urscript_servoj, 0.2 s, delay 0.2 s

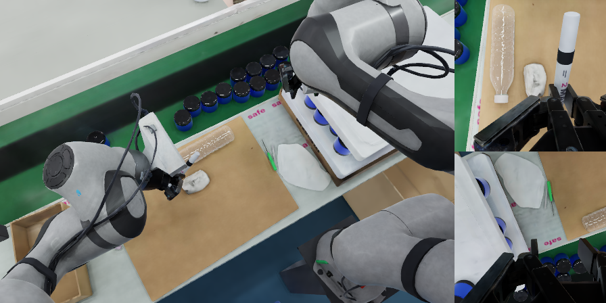R joints -6 -38 1 -143 1 105 16, 350 -328 357, 1 0 -100, 35 94 1, 50. L joints -50 -18 17 -153 -33 150 -101, 362 3 219, 5 -47 -88, -100 -8 -1, 13. Camera 74 23 970, 35 -19 -92, -48 -88 0
servoj([-0.0994, -0.6700, 0.0252, -2.4898, 0.0177, 1.8394, 0.2797]) # right
rq_move(110) # right
servoj([-0.8805, -0.3067, 0.2909, -2.6735, -0.5815, 2.6244, -1.7649]) # left
rq_move(217) # left

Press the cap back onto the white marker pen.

servoj([-0.0990, -0.6749, 0.0252, -2.4951, 0.0172, 1.8394, 0.2797]) # right
servoj([-0.6580, -0.4657, 0.1675, -2.7935, -0.3403, 2.5617, -2.0832]) # left
rq_move(254) # left
